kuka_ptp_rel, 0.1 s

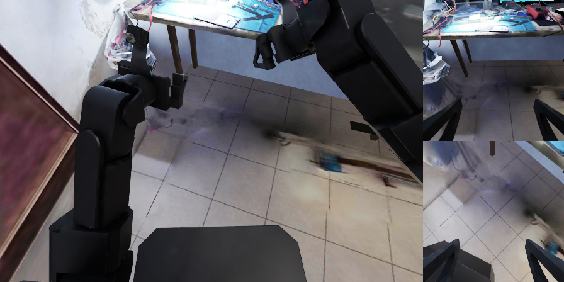R joints -46 28 42 -106 -42 -24 88, 611 -125 88, 49 24 -84, 43 -90 -1, 79. L joints 11 -5 -8 120 14 -7 -61, 565 120 82, 87 -33 -36, -36 -93 -1, 87. Torso joints 180. Base. Camera 219 23 374, 51 -1 -86, -2 -100 0

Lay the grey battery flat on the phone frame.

R: PTP_REL {A1 0.00, A2 0.00, A3 0.08, A4 -0.01, A5 0.06, A6 -0.08, A7 0.07}
R: GRIP(79.1)
L: PTP_REL {A1 0.03, A2 0.01, A3 -0.02, A4 0.03, A5 0.00, A6 0.00, A7 -0.09}
L: GRIP(86.9)
SET_base({forward 0.0, left 0.0, turn_left 0.05})
